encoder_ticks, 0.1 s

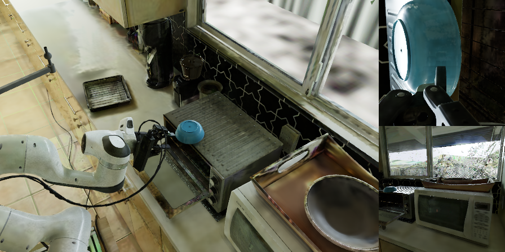R joints -26 -54 50 -159 -60 190 5, 452 246 256, 91 2 -42, -42 -5 -91, 55. Camera 111 -570 1173, 34 64 -69, 89 -46 0
1753,1439,2620,242,1368,4205,2103,55

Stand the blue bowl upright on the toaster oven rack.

1670,1355,2671,236,1411,4296,2129,55
